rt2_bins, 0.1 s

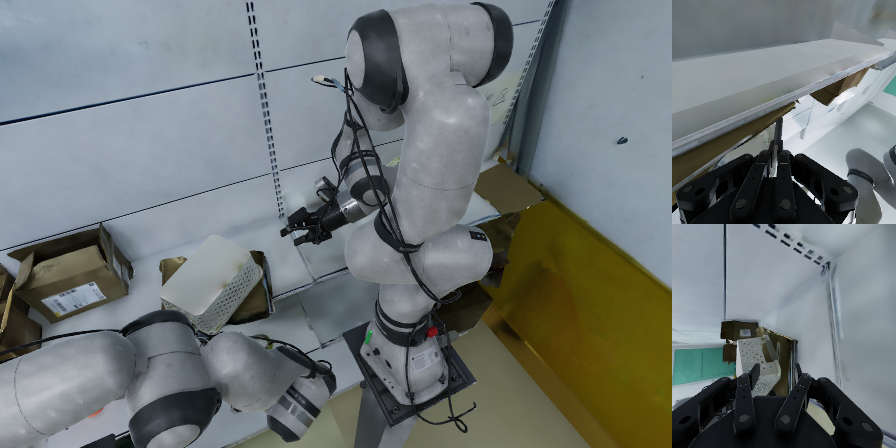R 345 -248 109, 26 81 -52, -6 -53 -85, 60. L 203 43 37, 66 48 58, -59 81 0, 9. Camera -307 -83 874, 62 -29 -73, -42 -91 0

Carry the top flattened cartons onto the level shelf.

0 128 128 128 128 128 128 83 128 128 125 128 128 128 248
